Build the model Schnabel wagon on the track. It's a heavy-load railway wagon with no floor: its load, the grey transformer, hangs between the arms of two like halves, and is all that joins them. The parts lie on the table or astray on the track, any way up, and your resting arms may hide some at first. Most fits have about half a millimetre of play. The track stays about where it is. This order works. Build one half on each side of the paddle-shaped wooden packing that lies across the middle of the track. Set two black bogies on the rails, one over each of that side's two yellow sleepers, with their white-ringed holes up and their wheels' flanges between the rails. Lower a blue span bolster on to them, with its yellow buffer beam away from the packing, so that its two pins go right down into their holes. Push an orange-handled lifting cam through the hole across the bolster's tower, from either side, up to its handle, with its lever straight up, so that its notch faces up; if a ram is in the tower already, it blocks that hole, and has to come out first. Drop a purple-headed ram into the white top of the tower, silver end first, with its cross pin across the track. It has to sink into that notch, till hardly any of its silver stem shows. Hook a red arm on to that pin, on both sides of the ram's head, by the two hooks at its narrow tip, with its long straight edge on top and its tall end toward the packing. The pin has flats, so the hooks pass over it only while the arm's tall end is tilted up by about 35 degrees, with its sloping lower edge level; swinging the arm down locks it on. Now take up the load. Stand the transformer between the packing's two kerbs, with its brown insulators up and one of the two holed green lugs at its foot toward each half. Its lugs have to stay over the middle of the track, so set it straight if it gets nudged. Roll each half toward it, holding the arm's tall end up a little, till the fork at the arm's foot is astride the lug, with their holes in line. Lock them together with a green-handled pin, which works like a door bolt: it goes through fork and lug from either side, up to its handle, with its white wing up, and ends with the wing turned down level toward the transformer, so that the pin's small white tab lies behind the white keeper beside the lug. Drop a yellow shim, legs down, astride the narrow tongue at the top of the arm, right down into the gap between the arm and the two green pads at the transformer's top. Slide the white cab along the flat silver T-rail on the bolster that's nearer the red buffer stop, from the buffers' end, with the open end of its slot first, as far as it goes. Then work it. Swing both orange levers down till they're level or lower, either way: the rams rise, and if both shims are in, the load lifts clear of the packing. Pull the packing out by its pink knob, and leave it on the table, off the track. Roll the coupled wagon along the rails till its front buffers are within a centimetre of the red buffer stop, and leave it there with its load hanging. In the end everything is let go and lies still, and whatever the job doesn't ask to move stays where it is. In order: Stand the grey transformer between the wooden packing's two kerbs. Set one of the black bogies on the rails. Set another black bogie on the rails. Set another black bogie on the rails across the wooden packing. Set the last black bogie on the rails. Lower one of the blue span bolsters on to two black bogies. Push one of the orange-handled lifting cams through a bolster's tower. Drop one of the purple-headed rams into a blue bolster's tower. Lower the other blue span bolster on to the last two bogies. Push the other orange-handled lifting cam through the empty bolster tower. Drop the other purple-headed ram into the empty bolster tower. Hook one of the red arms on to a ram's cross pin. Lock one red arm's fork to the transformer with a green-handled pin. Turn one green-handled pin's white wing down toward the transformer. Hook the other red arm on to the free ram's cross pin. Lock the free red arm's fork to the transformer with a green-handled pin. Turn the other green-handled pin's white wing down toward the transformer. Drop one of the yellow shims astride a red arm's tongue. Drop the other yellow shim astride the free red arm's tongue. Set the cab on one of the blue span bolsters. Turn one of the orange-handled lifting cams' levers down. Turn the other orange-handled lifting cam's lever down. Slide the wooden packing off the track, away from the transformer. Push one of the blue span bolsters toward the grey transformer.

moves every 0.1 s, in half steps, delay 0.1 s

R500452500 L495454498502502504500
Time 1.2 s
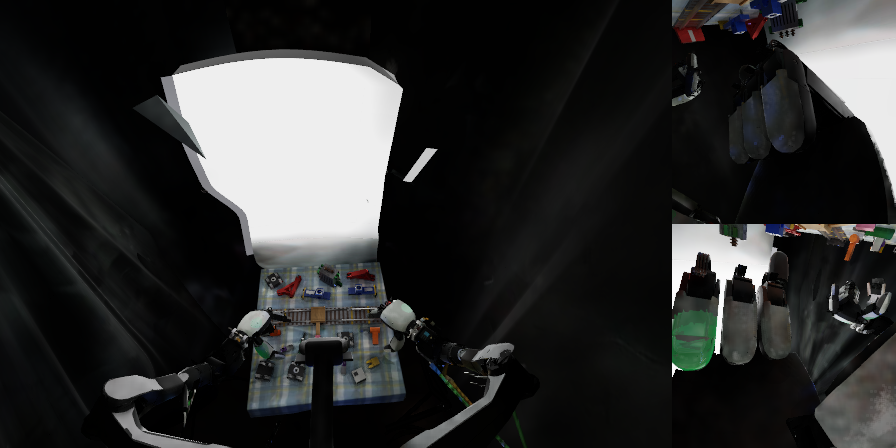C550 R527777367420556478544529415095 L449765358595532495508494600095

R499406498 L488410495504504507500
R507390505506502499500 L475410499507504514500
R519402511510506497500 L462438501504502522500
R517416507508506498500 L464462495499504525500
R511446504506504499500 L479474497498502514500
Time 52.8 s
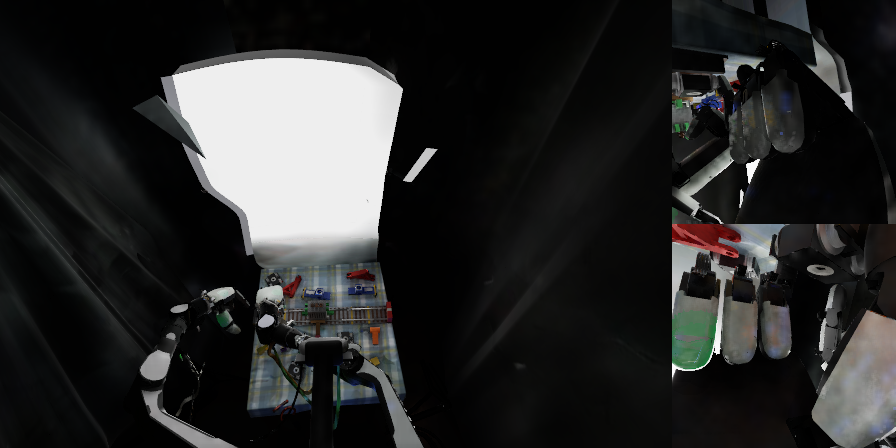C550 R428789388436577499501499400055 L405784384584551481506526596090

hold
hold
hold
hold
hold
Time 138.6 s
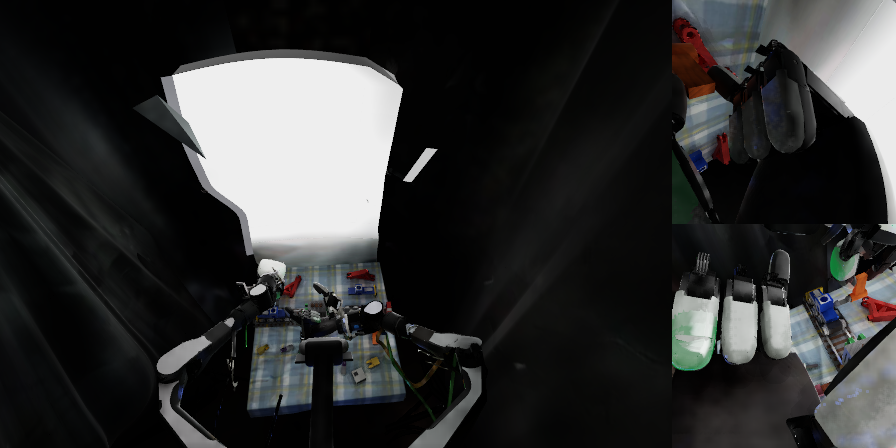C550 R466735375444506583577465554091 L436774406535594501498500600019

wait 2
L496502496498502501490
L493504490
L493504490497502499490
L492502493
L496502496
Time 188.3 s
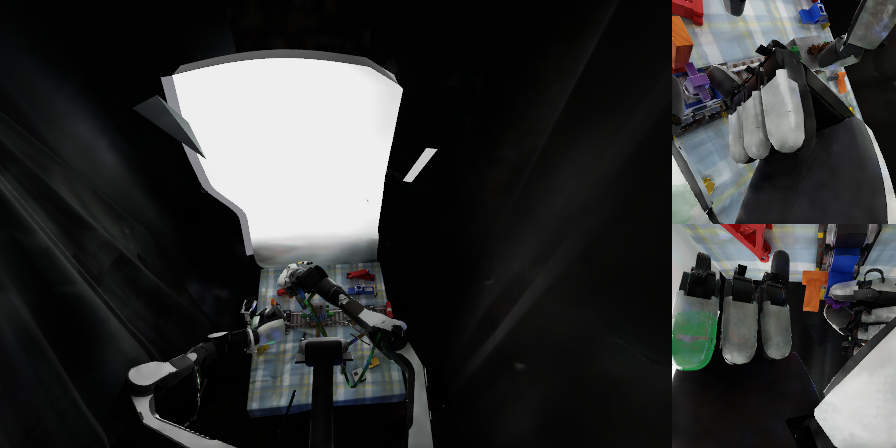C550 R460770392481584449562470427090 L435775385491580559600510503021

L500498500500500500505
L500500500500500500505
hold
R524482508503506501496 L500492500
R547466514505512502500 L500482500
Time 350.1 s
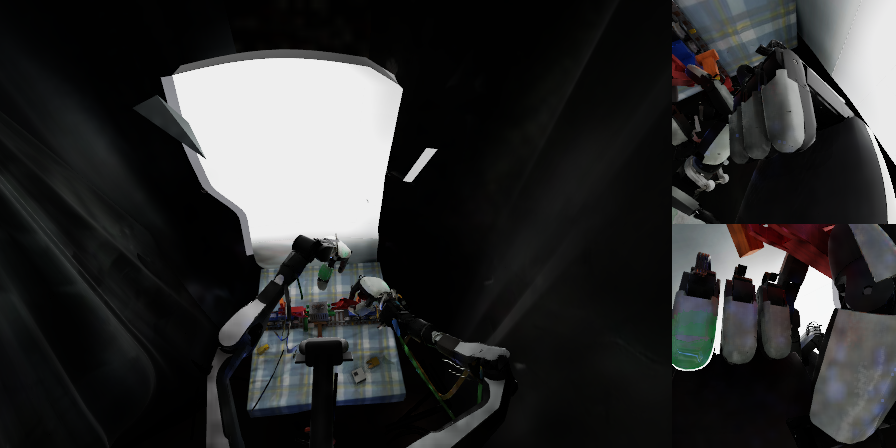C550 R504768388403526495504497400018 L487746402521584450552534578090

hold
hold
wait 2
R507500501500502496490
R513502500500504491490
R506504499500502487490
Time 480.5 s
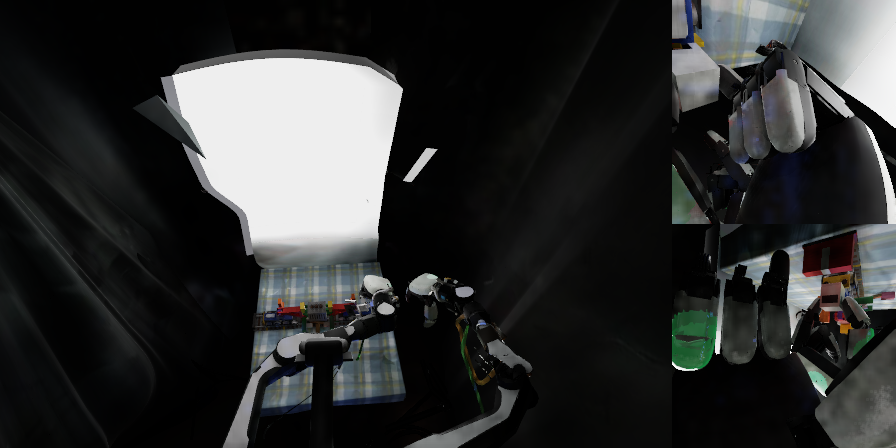C550 R562777385444574461539482410090 L526777390535594500496501600029

R477506503
R479506502
R479504502
R480504501
R485502501
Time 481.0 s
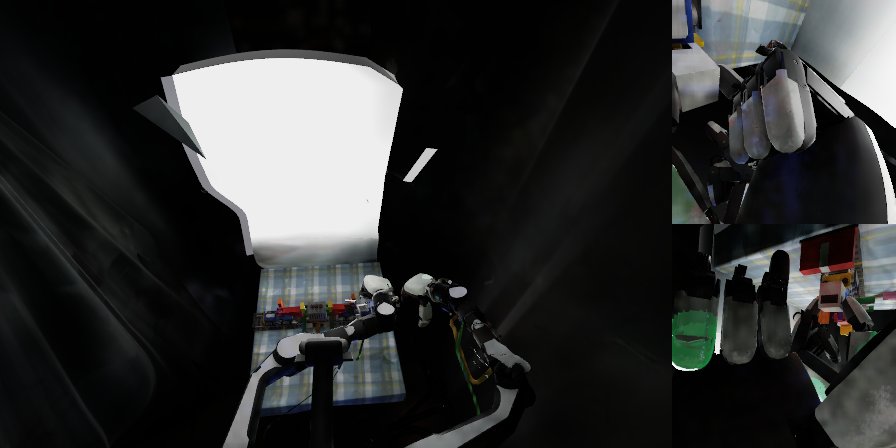C550 R558778385444574461539482410090 L526777390535594500496501600029

R491502500
R494502501
R496502500
R496502500
hold
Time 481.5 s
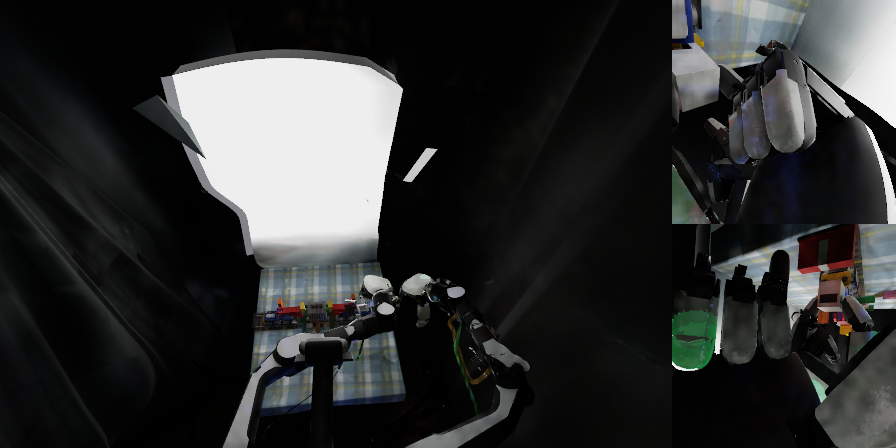C550 R557778386444573461539482410090 L526777390535594500496501600029

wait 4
L495502498
L487504497
L488504499
L487504500
L487504500
L486504498
L484504499
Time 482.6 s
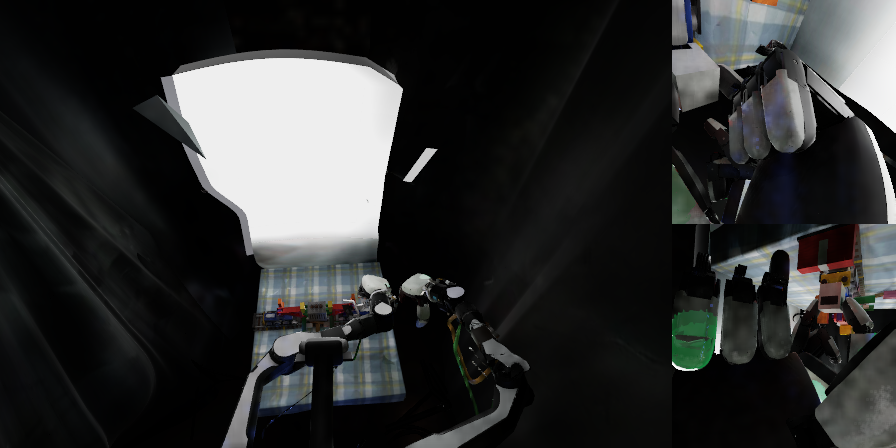C550 R557778386444573461539482410090 L524777390535594500496501600029

L486504498
L490504498
L493504499
L496504500
L496504500
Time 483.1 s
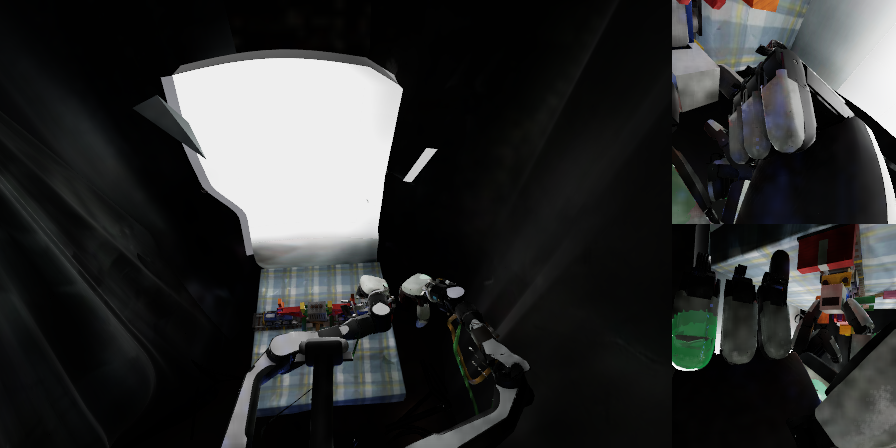C550 R557778386444573461539482410090 L523777390536593500496501600029

L496504500
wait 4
L506500499
L512498501
L516498501
L520498499
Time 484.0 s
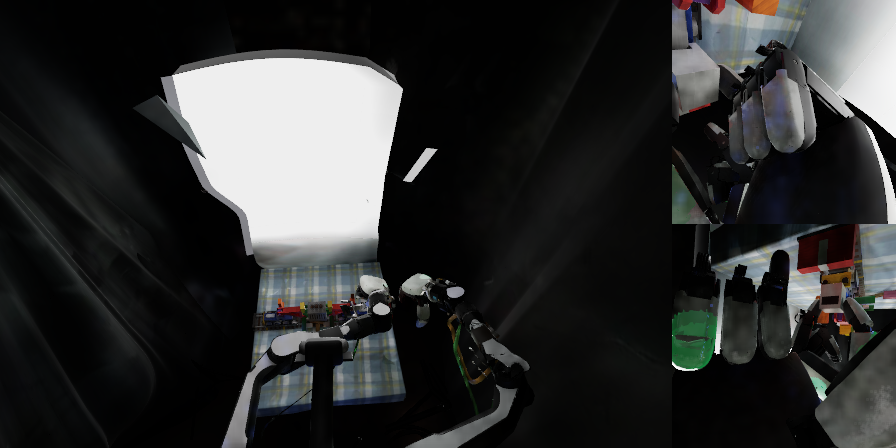C550 R557778386444573461539482410090 L523777390534594501495501600029

L522498500
L519498497
L514498497
L510498497
L509498496
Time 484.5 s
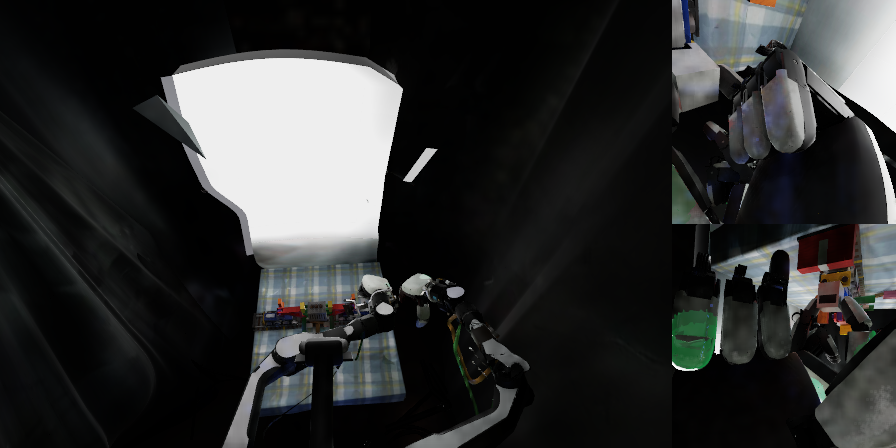C550 R557778386444573461539482410090 L524777391533594501495501600029

L509498496
L507498496
L508498498
L506498499
L504498498
hold
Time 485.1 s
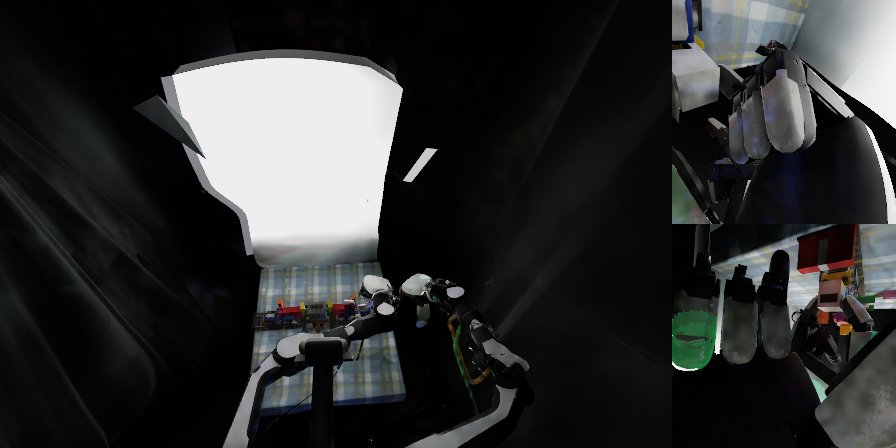C550 R557778386444573461539482410090 L525777390534594500496501600029

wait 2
R530492496
R550486493
R562484494
R555484497500504496500
R545486496
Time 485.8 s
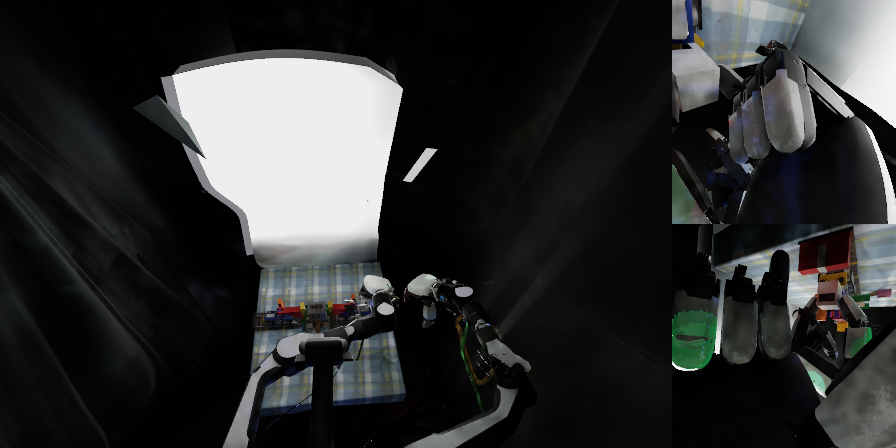C550 R564776385444573461540482410090 L525777390535594500496501600029

R536488496
R532490497
R530492498
R526492498
R523494497
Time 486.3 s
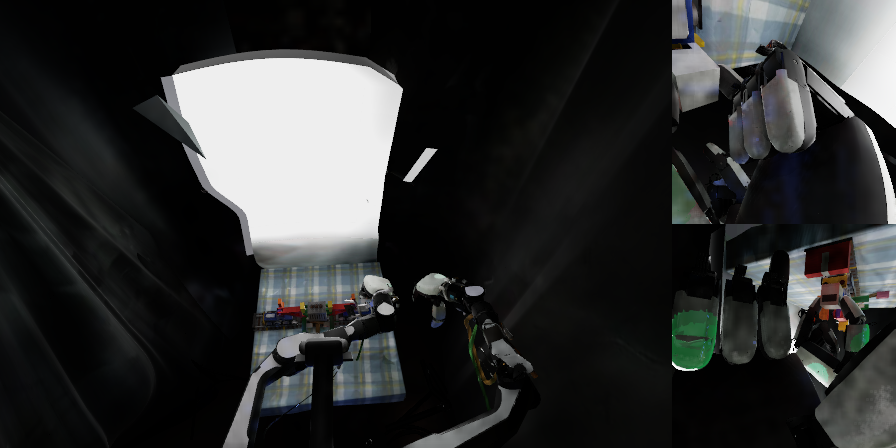C550 R569775384444573460540482410090 L526777390535594500496501600029

R523492497
R523492497
R521494498
R515496499
R509496500
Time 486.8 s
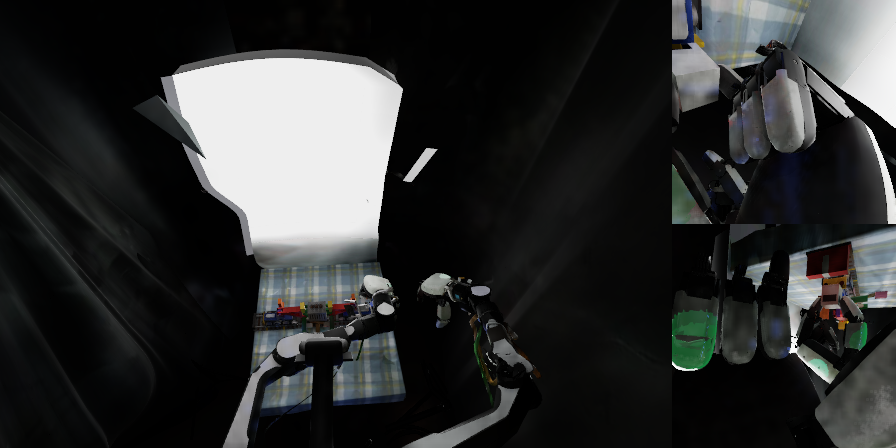C550 R573774383444573461540482410090 L525777390535594500496501600029

R504496500
R504496500
R504498500
R504498500
R504498500
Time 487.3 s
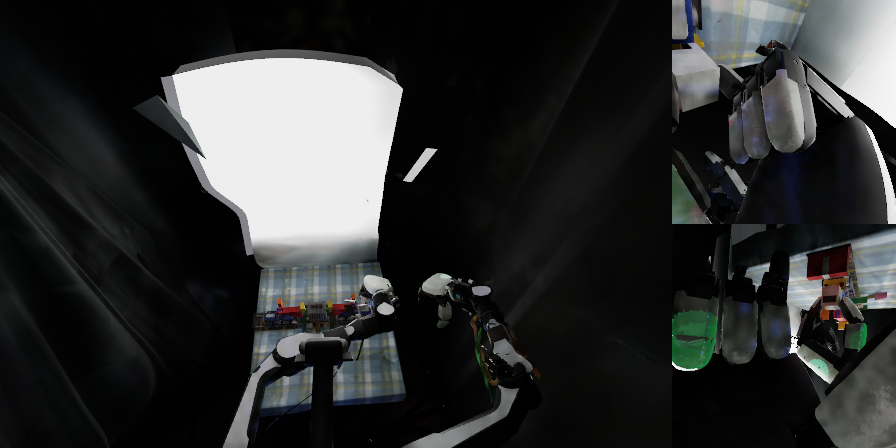C550 R573774383444573461540482410090 L525777390535594500496501600029

R504498500
hold
hold
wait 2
L496502500
L488504499
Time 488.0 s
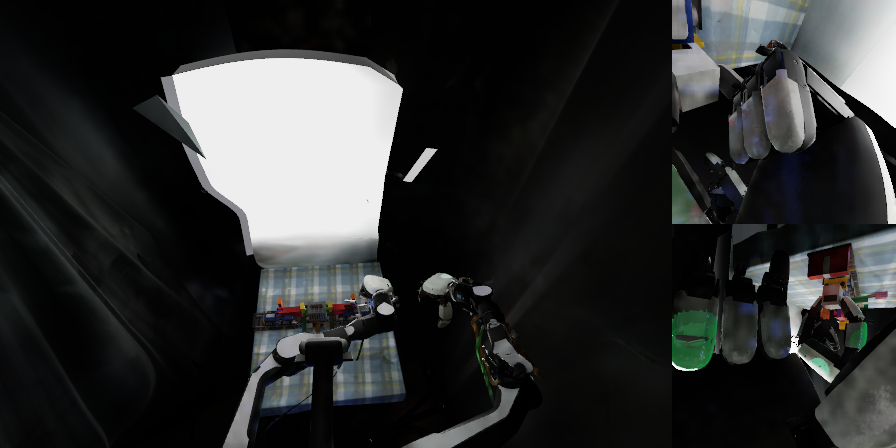C550 R574774383444573461540482410090 L525777390535594500496501600029

L488504499
L487504500
L487504500
L487504500
L487504500
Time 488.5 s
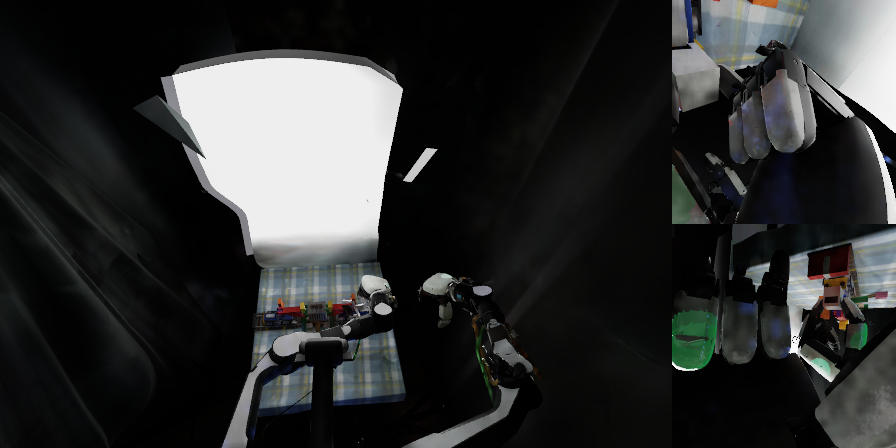C550 R574774383444573461540482410090 L524777390535594500496501600029

L488504499
L491504500
L494504501
L496504500
L496504500
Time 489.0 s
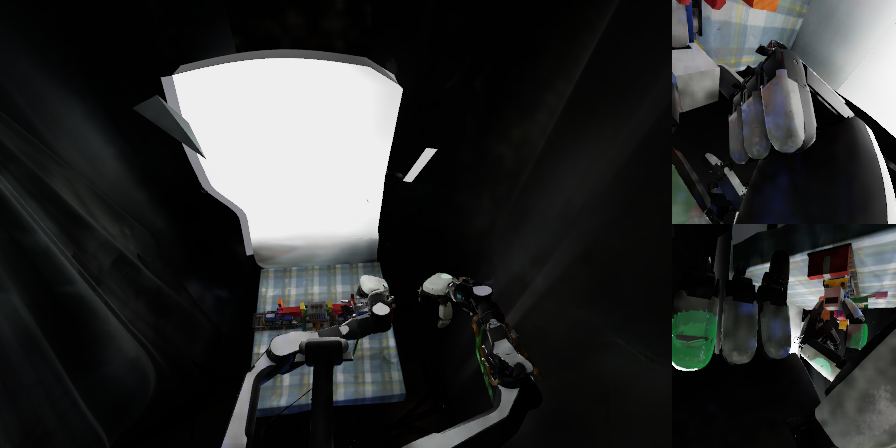C550 R574774383444573461540482410090 L523777390536593500496501600029

L496504500
hold
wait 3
L490500498
L479500499
L480500501
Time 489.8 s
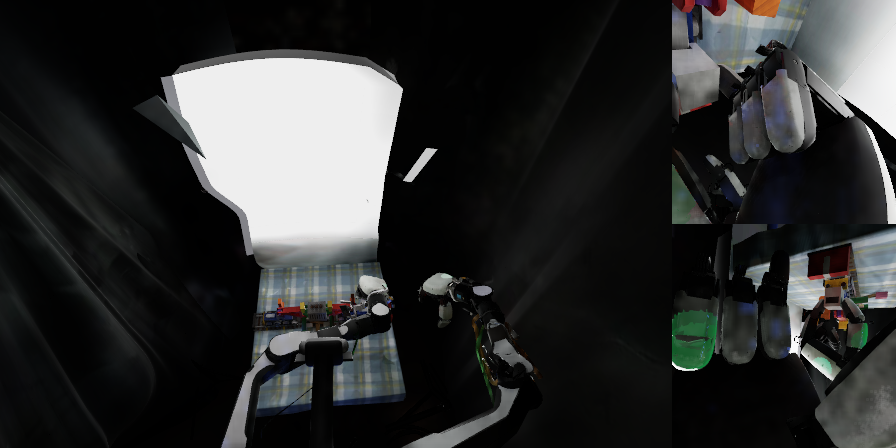C550 R574774383444573461540482410090 L521777389535593500496501600029

L479500502
L481500498
L481500498
L487500500
L489500501
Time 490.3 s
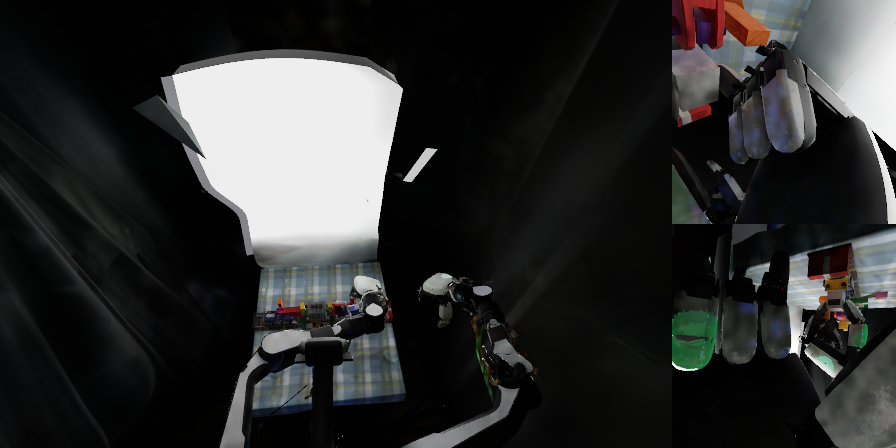C550 R574774383444573461540482410090 L517777389535594500496501600029

L488500499
L486500498
L487500500
L491500500
L496500500
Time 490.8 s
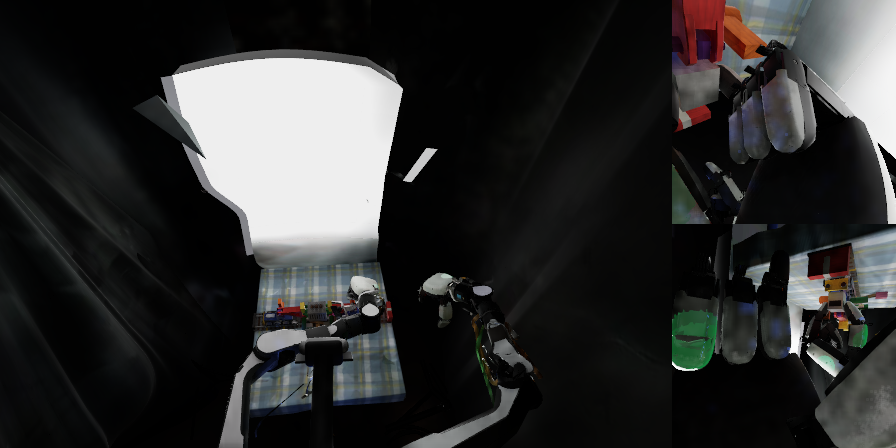C550 R574774383444573461540482410090 L515777389536593500496501600028

L496500502
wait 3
L495502498
L491500500
L489500501
L492500502
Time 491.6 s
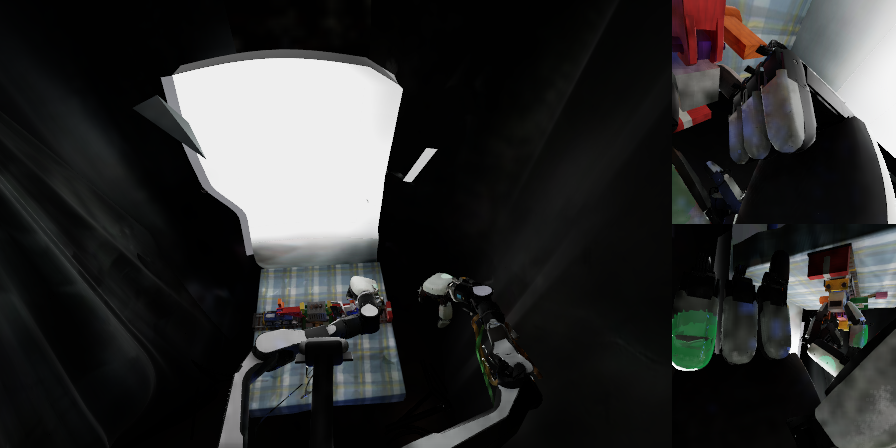C550 R574774383444573461540482410091 L514777389536593500497501600028

L494500501
L496502500
L496502502
L496502502
hold
L497500499501500502521
L497500499501500502521
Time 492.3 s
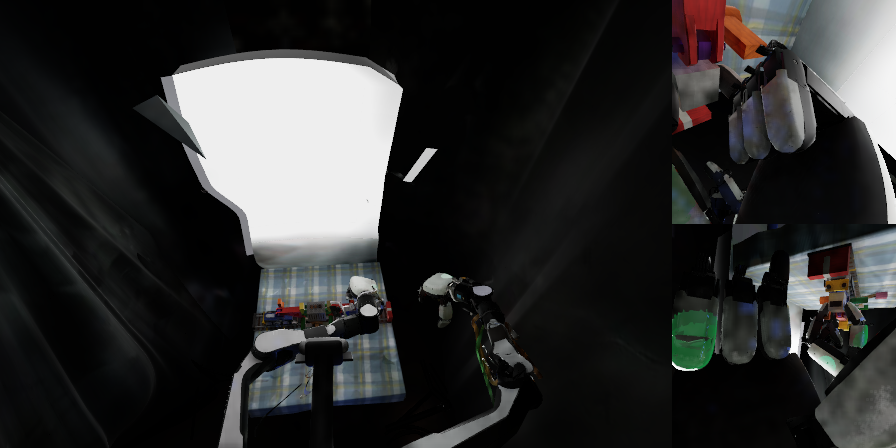C550 R574774383444573461540482410091 L514777389536593500496501600029

L499502498500500500515
L507500501501502497510
L507498501502502499507
L506498499500502500506
L504500498499500498505
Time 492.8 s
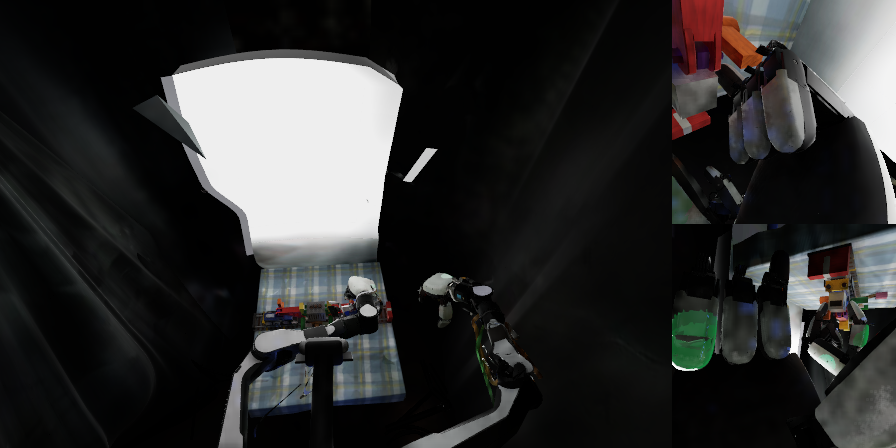C550 R574774383444573461540482410091 L513777389534594501496501600039

L504498500501500497505
L502498499500500500505
L500498500500500500505
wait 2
L500470500
L500440500
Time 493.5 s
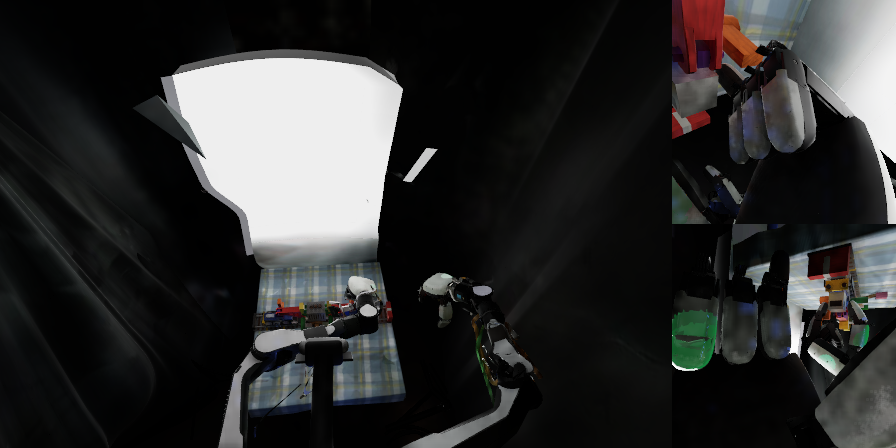C550 R574774383444573461540482410091 L513777389534594500496502600040

L476418501502500499506
L446412504504500498506
L420440502502498499509
L411464500500496500508
L414480498498496501507
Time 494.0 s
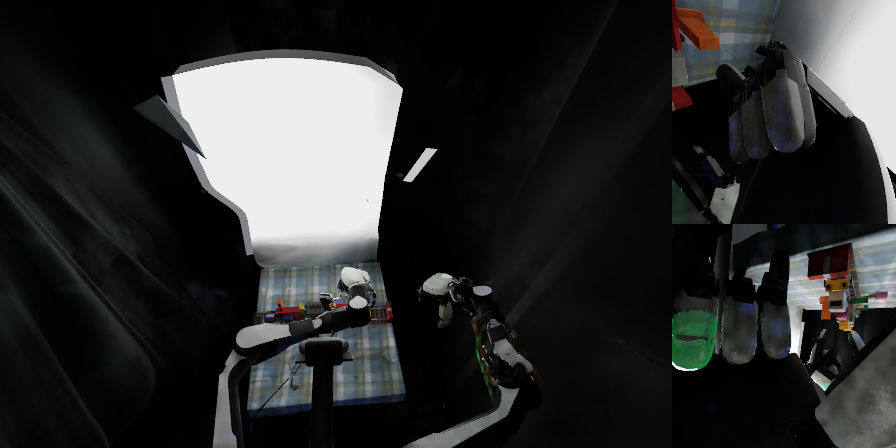C550 R574774383444573461540482410091 L503761388535594501497500600044

L418484496500498500509
L416484497502498499508
L418488496500500500507
L416494497500498500508
L416498497499498498508
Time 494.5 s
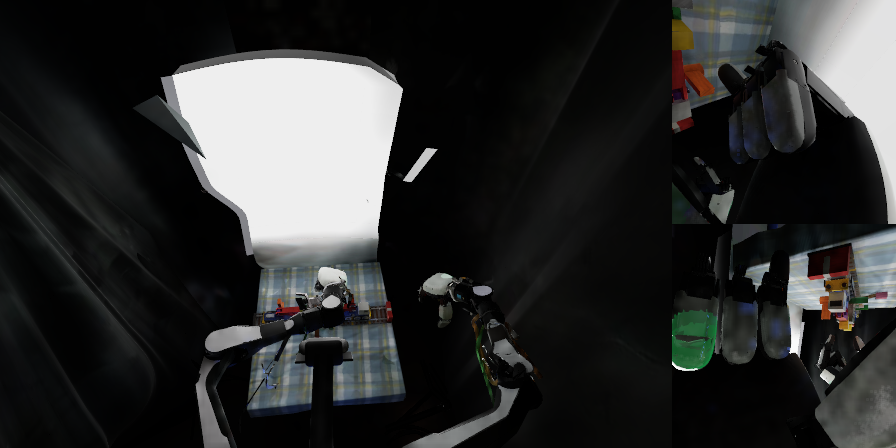C550 R574774383444573461540482410091 L485759387534594500496501600048

L415500495500498500507
L415504495500498500508
L412508495500498500508
L414510494500498500507
L412514495500496500506
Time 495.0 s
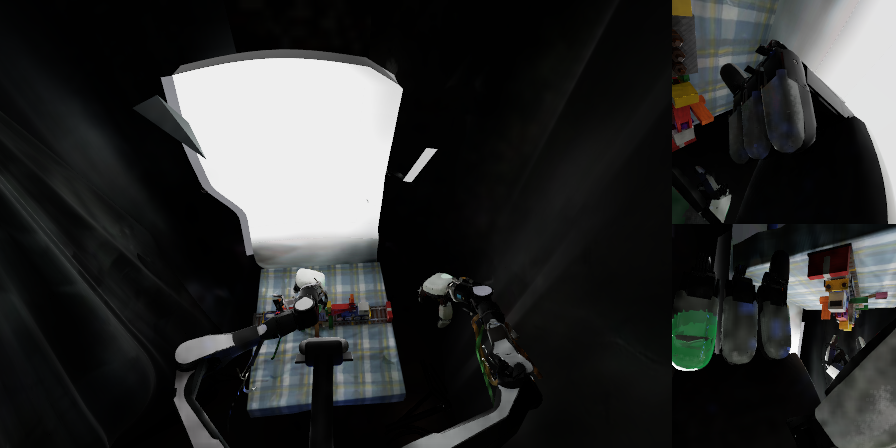C550 R574774383444573461540482410091 L468760386535594500496501600053

L414518494500498500505
L419522494498498501505
L430528495
L445532496
L458534496
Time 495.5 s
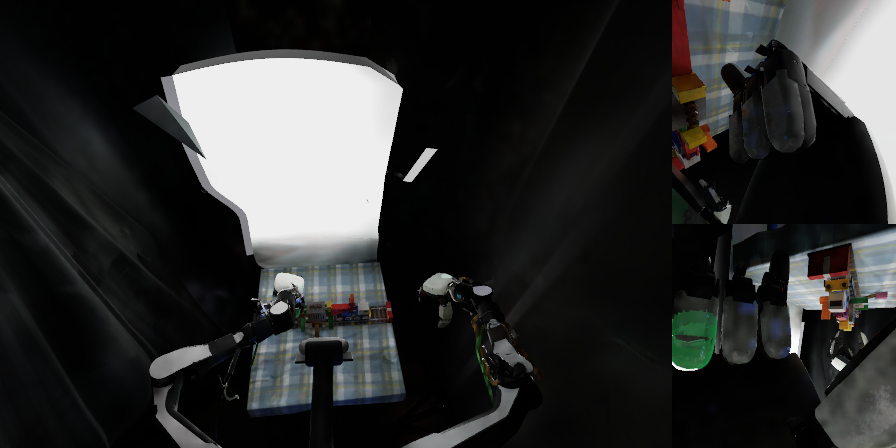C550 R574774383444573461540482410091 L452765385535594500496501600054

L467528496
L479516497
L484514499
L487514500
L486516498
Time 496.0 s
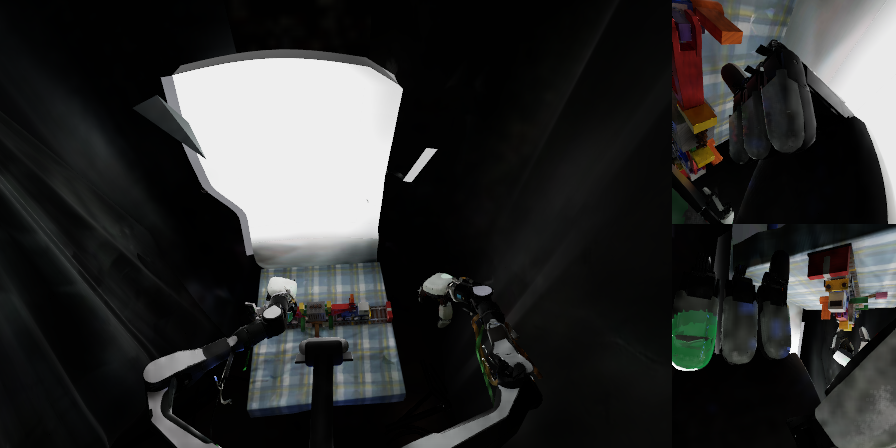C550 R574774383444573461540482410091 L448770384535594500496502600054

L484514499
L485514501
L485514501
L487512500
L491508500
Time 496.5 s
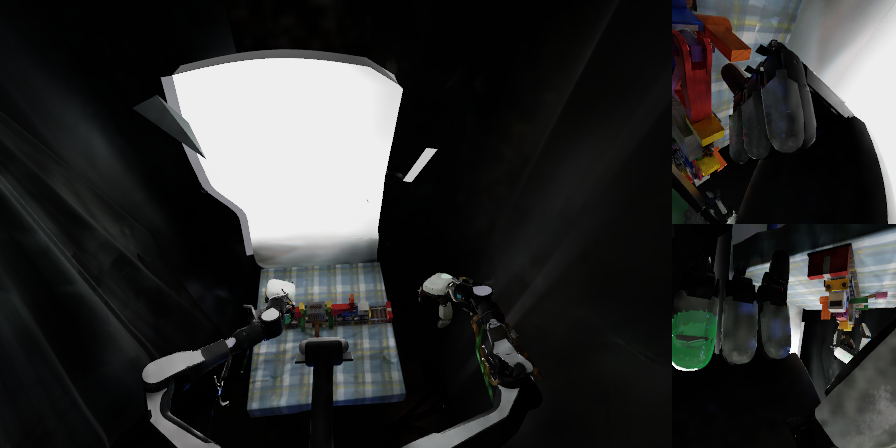C550 R574774383444573461540482410091 L446773384535594500496502600054

L494504501
hold
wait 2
L483498497
L469498495
L458498496
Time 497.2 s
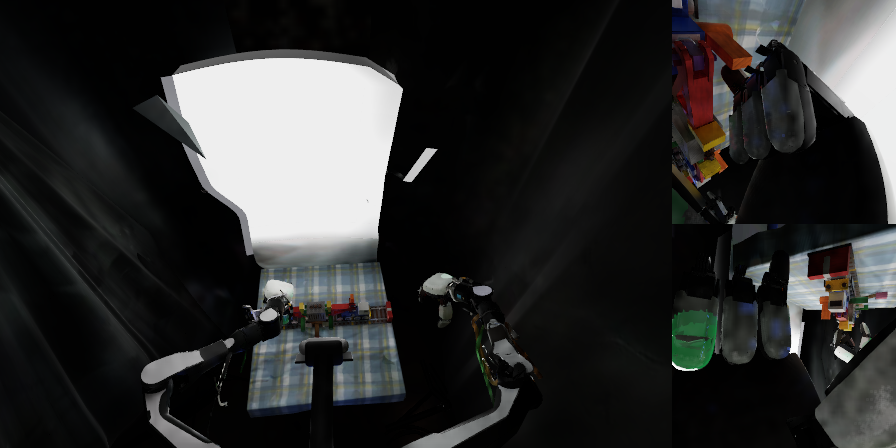C550 R574774383444573461540482410091 L443773384535594500496502600054

L453500496
L454508498
L453514499
L457522499
L462526499
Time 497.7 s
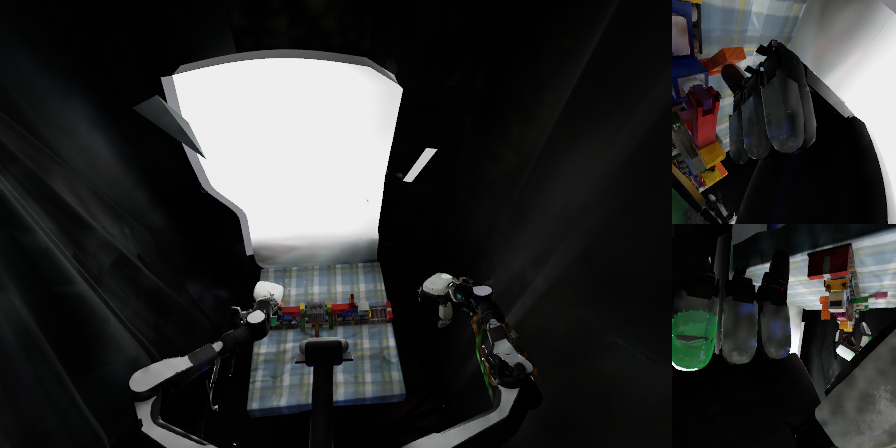C550 R574774383444573461540482410091 L434775384536593500497502600054

L472520498
L483518497
L490518498
L495520498
L495518498
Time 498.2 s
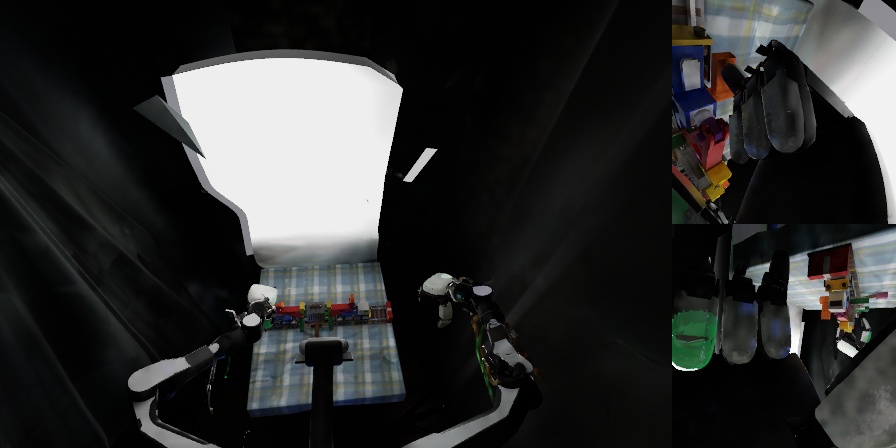C550 R574774383444573461540482410091 L430780384535594500495502600054

L497514499
L499508498
L502506499
L501500497
L503496496
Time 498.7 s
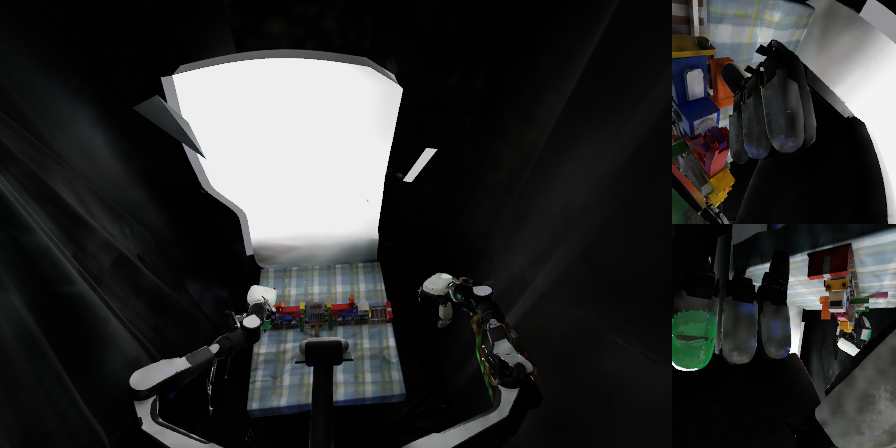C550 R574774383444573461540482410091 L429781384534594500496501600055

L503494496
L502492499
L502494499
L503496501
hold
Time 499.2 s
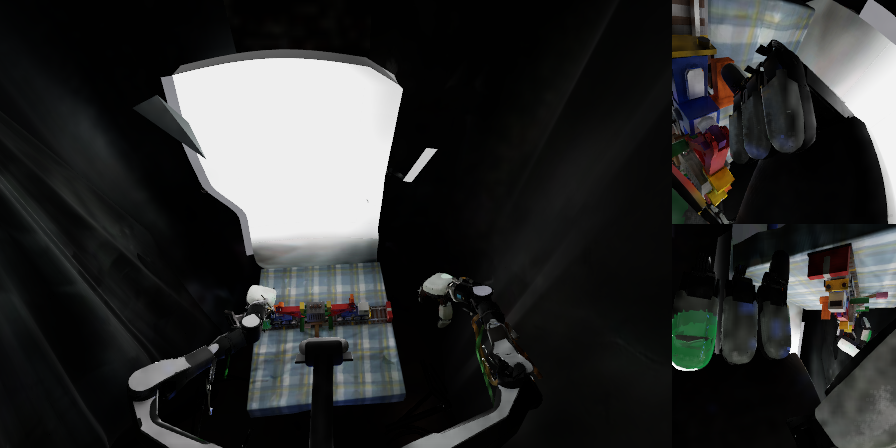C550 R574774383444573461540482410091 L429780384534594500496502600055

hold
L504498500
hold
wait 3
R465472502513502509496 L497470499
R430444504524504517500 L496440500
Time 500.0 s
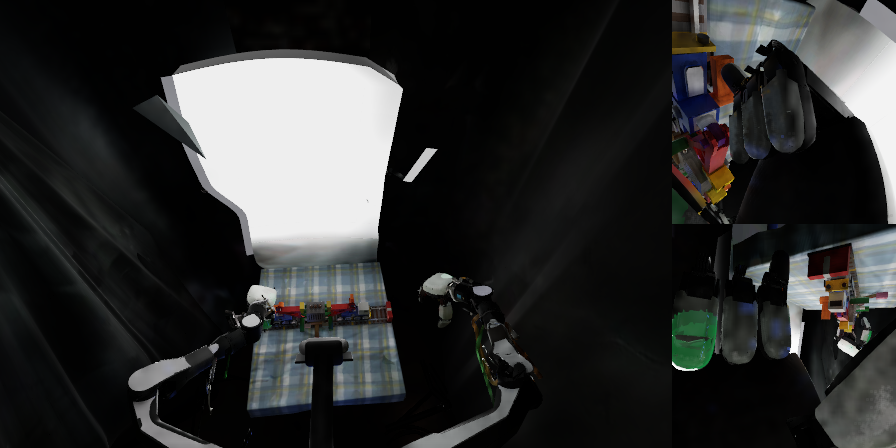C550 R573773384445575463539485409091 L430779383534594498496503600055

R412442499523506520492 L513428504503498505496
R421458499519508515493 L529432508504496512500
R428472498514510511495 L547440505502498513500
R425480497510508511491 L571462507501502515491
R420484497507508510492 L577480511501502520491
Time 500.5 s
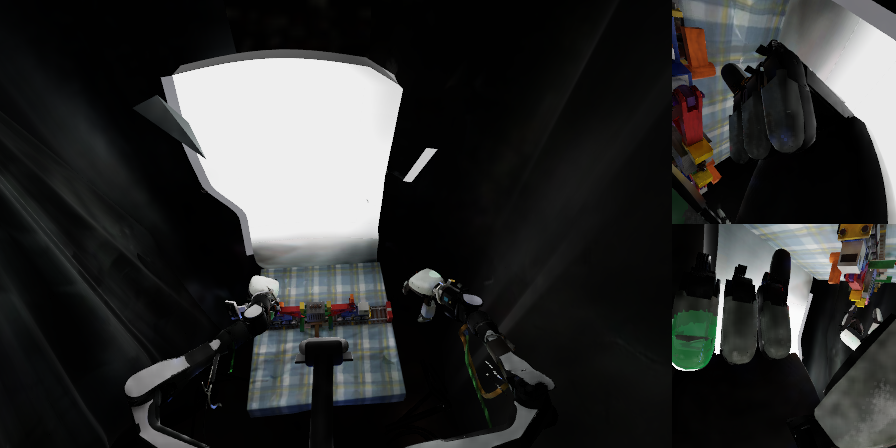C550 R554763385434572479535504406083 L434764384524597501493501600053

R417488499506508508494 L580492509499502525493
R440492496503504505500 L562496507499502516500
R439494495496504506493 L552514505500502509500
R431494501497504504493 L540528505499500507500
R417494503497502504495 L538538504497498508500
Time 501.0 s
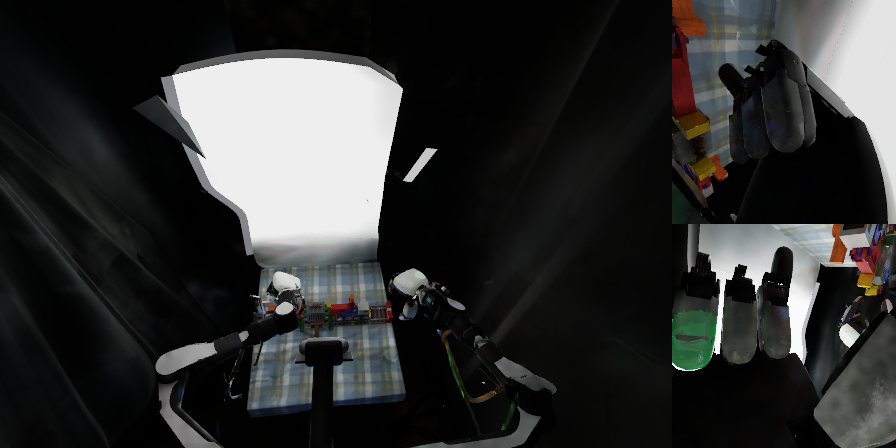C550 R541761385431571486528508404074 L447764386511599501494500600047

R406496500494498501491 L531542500
R406498500490496498492 L518542500
R407498502489494496494 L504540498499502503500
R403500499483492497495 L497526499
R401502498479490499500 L497512499
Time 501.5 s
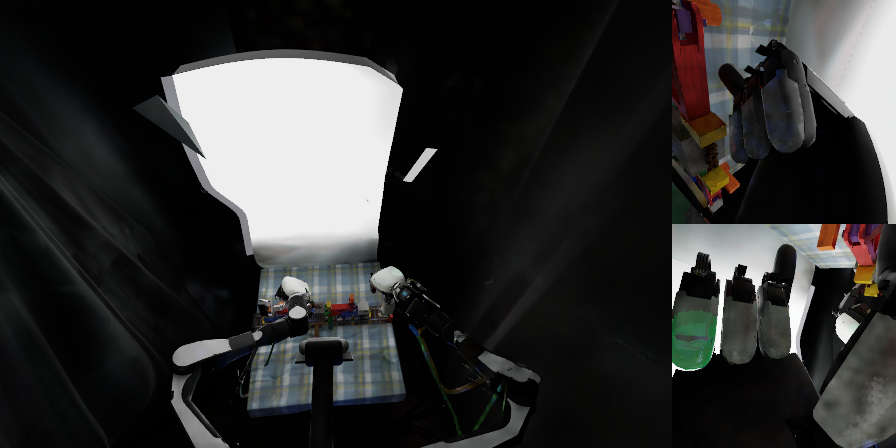C550 R522761386434572480530500404065 L450773386509600499493501600047

R411504502484490495500
R436502503489492496500
R447506502493492495500
R455508500491494496500
R463508503493494495500
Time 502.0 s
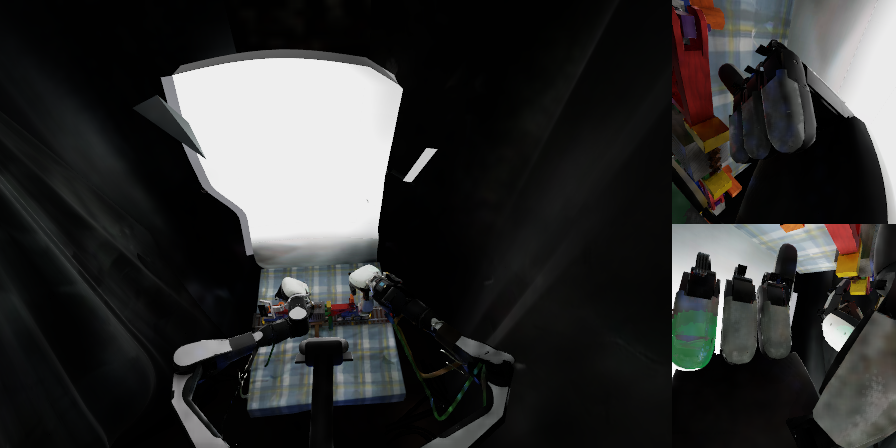C550 R510763387439573469535490407063 L451773386509600499494501600047

R462506501494494496500
R467504501494494496500
R473504500496494497500
R476504501496496497500
R480504501
